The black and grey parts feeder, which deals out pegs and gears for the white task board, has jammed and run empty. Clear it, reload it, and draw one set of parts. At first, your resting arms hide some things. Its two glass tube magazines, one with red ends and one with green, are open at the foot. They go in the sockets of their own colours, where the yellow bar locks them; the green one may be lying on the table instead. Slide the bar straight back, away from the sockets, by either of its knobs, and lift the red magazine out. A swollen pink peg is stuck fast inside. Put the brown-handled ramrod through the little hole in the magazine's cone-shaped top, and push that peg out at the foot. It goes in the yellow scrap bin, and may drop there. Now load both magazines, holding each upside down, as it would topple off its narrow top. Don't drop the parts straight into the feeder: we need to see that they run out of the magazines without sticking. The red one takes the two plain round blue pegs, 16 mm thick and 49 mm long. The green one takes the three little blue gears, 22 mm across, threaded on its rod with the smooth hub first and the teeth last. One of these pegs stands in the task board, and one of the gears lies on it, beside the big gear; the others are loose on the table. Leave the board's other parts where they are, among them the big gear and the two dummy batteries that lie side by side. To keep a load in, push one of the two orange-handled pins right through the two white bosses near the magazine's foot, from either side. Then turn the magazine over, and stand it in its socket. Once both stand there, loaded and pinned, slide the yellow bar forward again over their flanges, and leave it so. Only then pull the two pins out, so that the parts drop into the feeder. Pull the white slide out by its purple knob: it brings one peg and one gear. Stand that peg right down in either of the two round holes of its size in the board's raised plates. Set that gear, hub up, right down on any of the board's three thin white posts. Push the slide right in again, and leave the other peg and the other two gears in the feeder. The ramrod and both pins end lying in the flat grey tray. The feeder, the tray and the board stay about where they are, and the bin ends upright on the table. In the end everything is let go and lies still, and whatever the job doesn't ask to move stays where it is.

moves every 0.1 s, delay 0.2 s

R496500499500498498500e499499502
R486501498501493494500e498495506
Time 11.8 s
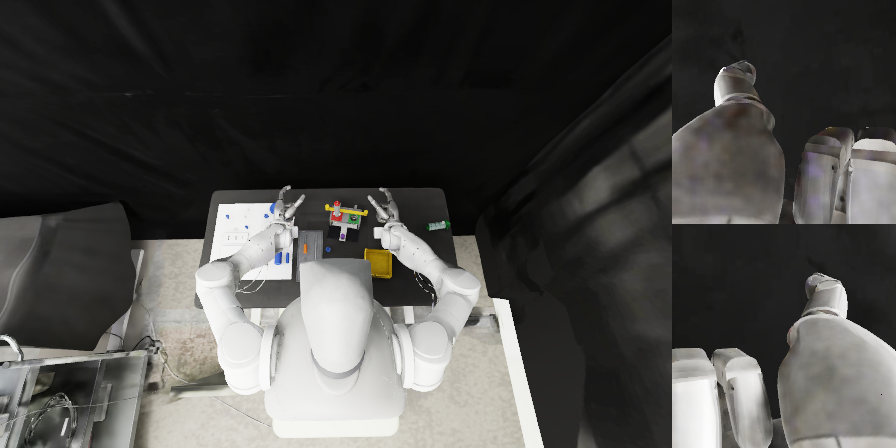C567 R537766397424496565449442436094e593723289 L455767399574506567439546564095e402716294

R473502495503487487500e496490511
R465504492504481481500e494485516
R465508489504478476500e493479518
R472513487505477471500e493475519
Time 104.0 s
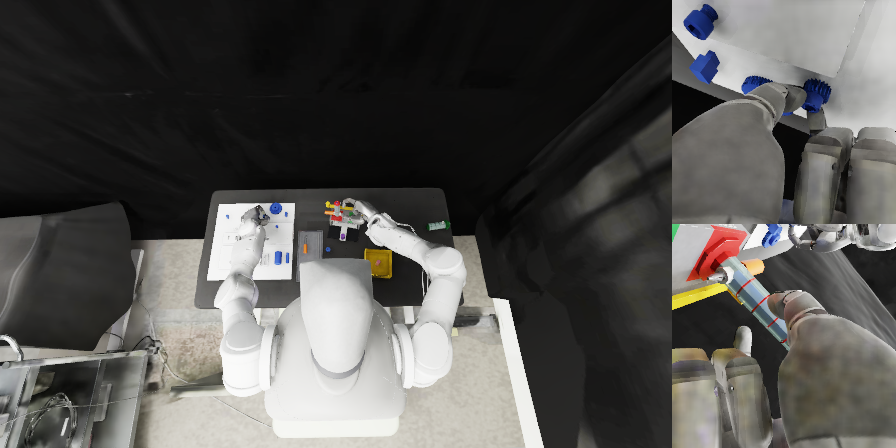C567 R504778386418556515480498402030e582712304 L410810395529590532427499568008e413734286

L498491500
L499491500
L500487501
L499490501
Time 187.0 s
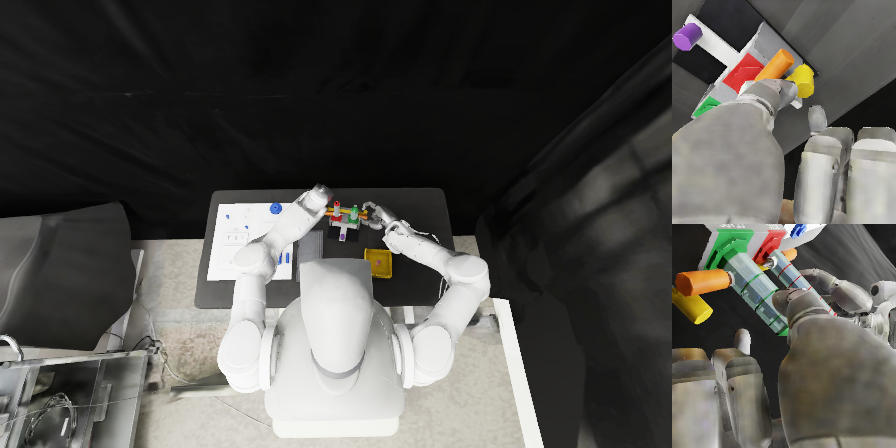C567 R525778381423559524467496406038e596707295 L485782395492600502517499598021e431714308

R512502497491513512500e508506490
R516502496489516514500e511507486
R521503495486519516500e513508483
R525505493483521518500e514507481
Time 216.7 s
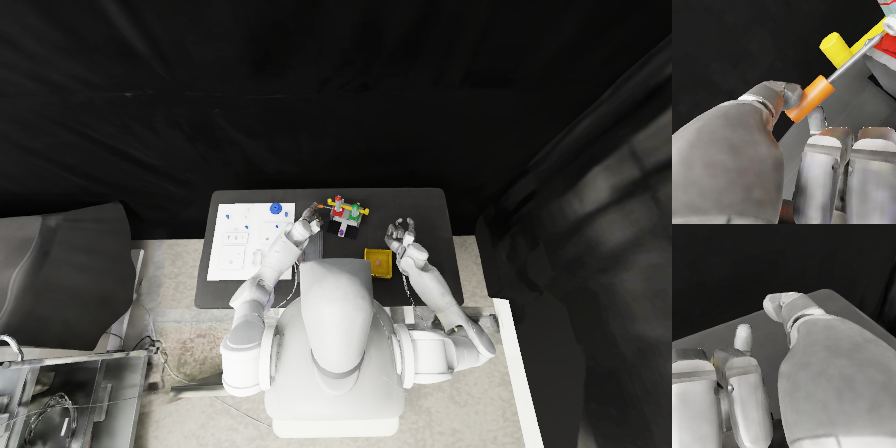C567 R568766369527495596573436476024e601738249 L474788397559500581500600500013e424741284

L493491493
L493492493
L496496497
L499499499
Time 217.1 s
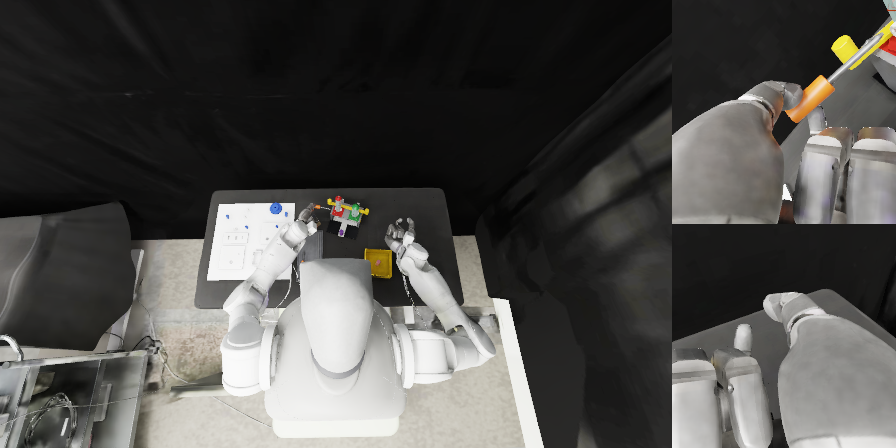C567 R568766369527495596573436476024e601738249 L472784395559500581500600500013e419741281

hold
hold
L502498501501501501490e499499502
L505494502504505507490e497496505
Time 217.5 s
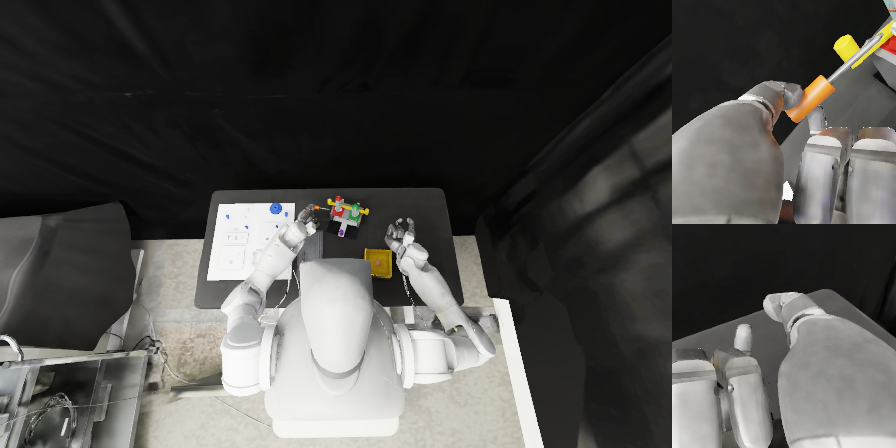C567 R568766369527495596573436476024e601738249 L471784394559500581500600500013e417741280

L509488503507509514490e494491509
L513484502510512520490e491487512
L513483501514515525490e489483515
L512483500516517529490e487480516
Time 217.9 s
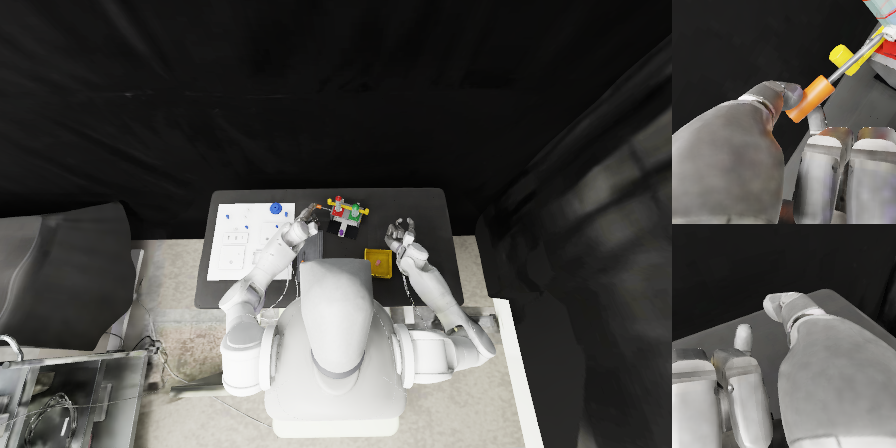C567 R568766369527495596573436476024e601738249 L474781394566504575485599508013e416738283

L509483499518518532490e485477517
L506486496519519534490e484474516
L501488494520519536490e483472515
L497491492520519536490e483470513
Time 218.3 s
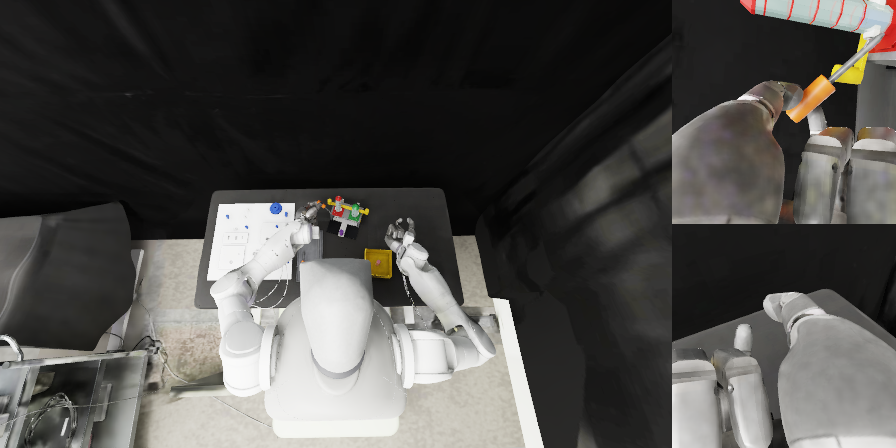C567 R568766369527495596573436476024e601738249 L479775393578521558450577539013e410729289

L492495490519519533490e483471510
L487498488518518531490e483471507
L484500487516517529490e484472505
L482502487514515526490e486475503
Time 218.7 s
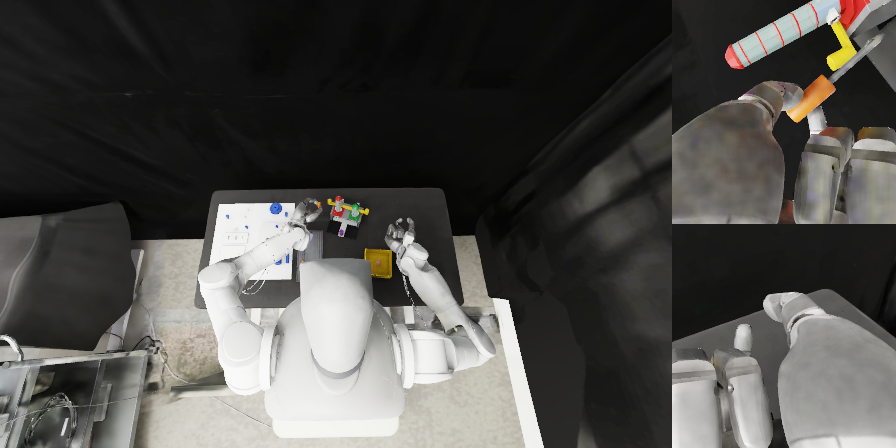C567 R568766369527495596573436476024e601738249 L477773389576547546438529573013e403717294

L482503487511513522490e488478501
L484503489508511517490e490482500
L487503492506508512490e493487499
L492501495504505507490e496493499
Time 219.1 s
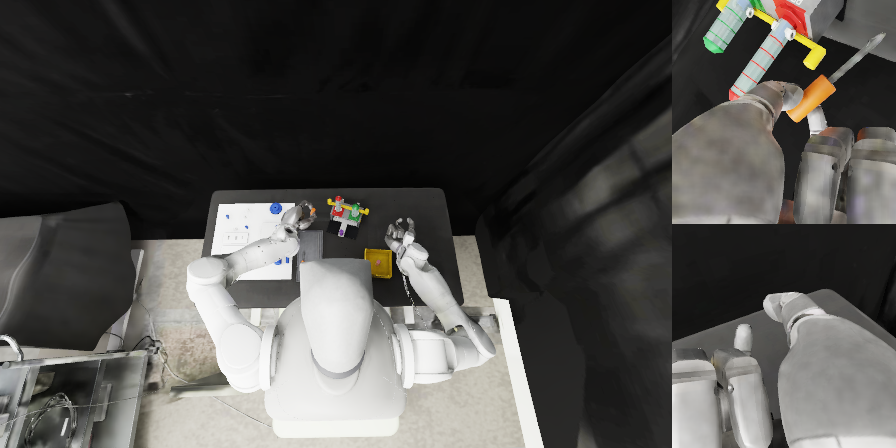C567 R568766369527495596573436476024e601738249 L470774383565565541452493587013e398707295

L497500498501502503490e498497500
hold
hold
hold
